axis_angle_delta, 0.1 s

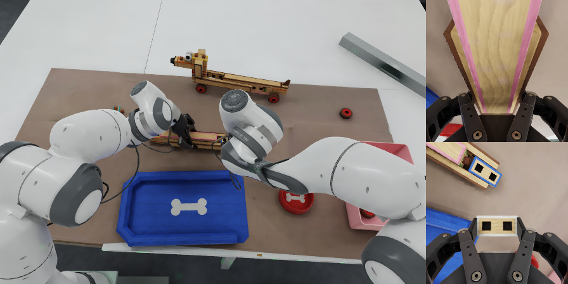R 498 -93 122, 20 -15 -97, 49 -84 23, 63. L 568 86 24, -1 -50 -86, 100 -1 0, 64. Camera 0 -1 975, 51 1 -86, 6 -100 2

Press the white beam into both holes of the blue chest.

right position: 3.6 2.7 -1.2; rotation: 0.09 -0.21 -0.97 11.8; gripper: 2.4
left position: 0.0 0.0 -0.3; rotation: 0.91 0.33 0.24 0.1; gripper: 2.4
